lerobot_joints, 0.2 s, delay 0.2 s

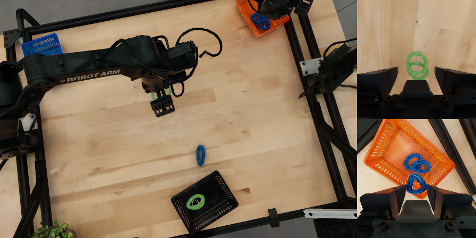R joints -59 89 63 -62 0 -113, 231 -327 96, 0 0 -100, -59 -81 -1, 37. L joints 12 128 102 -65 -1 2, 72 40 48, 1 0 -100, 99 14 1, 64. Camera -130 9 714, 15 -2 -99, -20 -98 -1
{"right_j1.pos": -59.4, "right_j2.pos": 88.9, "right_j3.pos": 62.6, "right_j4.pos": -62.2, "right_j5.pos": -0.1, "right_j6.pos": -113.0, "right_grip.pos": 46, "left_j1.pos": 12.0, "left_j2.pos": 127.8, "left_j3.pos": 102.2, "left_j4.pos": -64.6, "left_j5.pos": -1.0, "left_j6.pos": 2.1, "left_grip.pos": 80}

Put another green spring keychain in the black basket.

{"right_j1.pos": -61.9, "right_j2.pos": 90.2, "right_j3.pos": 63.6, "right_j4.pos": -62.3, "right_j5.pos": 0.4, "right_j6.pos": -116.0, "right_grip.pos": 0, "left_j1.pos": 12.0, "left_j2.pos": 127.8, "left_j3.pos": 102.2, "left_j4.pos": -64.6, "left_j5.pos": -1.0, "left_j6.pos": 2.1, "left_grip.pos": 82}
